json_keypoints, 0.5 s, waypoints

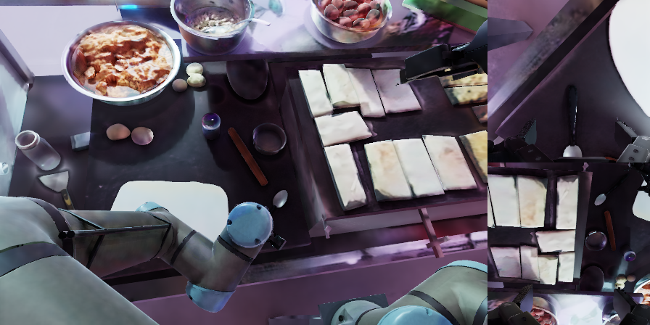R 376 -362 713, 45 1 -89, -2 100 0, 88. L 284 -135 260, 22 -21 -95, 71 70 1, 88. Camera 89 2 1056, 43 -14 -89, -15 -99 8
{"right": {"points": [321.0, -363.1, 819.5, 376.9, -415.4, 712.6, 374.2, -307.8, 712.7]}, "left": {"points": [258.2, -109.5, 374.1, 322.5, -96.8, 260.1, 246.2, -172.6, 259.4]}}

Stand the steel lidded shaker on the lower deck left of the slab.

{"left": {"points": [298.1, -116.6, 375.0, 359.5, -99.2, 260.0, 286.5, -178.2, 259.3]}}
